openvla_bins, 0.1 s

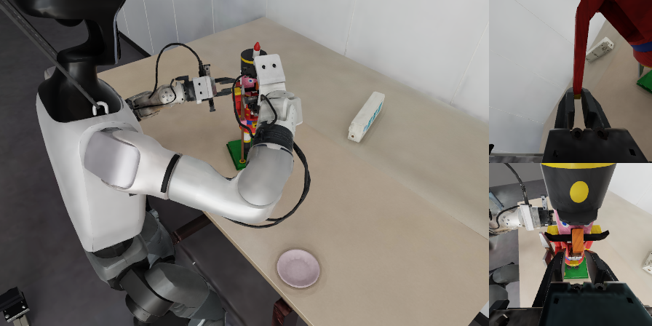R 30 -131 788, -24 -21 95, 96 -19 20, 30. L -18 -197 920, 96 -19 21, 15 97 20, 11. Camera 624, 0 -73 -69

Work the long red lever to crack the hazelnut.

128 129 127 128 128 128 98 128 128 128 128 128 128 0
